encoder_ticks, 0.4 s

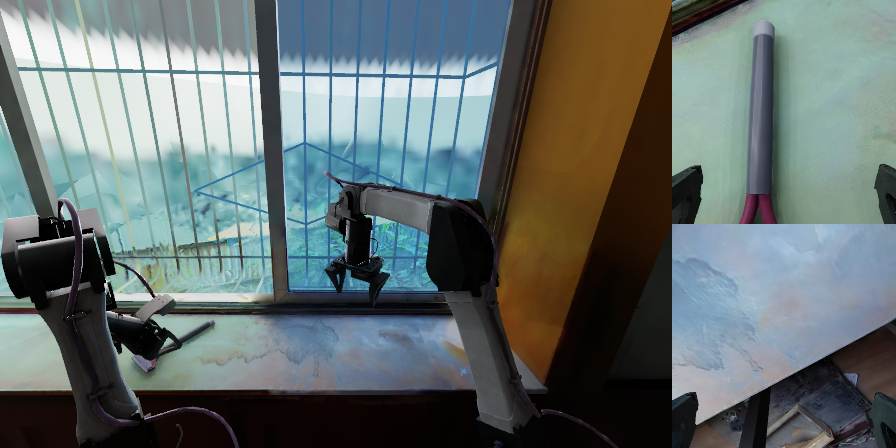R joints 34 118 117 -90 0 68, 322 -63 185, -1 0 -100, -56 -83 1, 89. L joints 42 105 56 -30 44 72, 322 416 52, 56 -43 -71, -57 -82 3, 89. Camera -254 5 552, 95 -3 -31, -2 -100 2
2433,3391,3384,1027,2046,2825,89,2530,3245,2680,1709,2547,2873,89

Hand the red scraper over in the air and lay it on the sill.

2433,3391,3384,1028,2046,2825,90,2543,3198,2720,1626,2541,2892,90
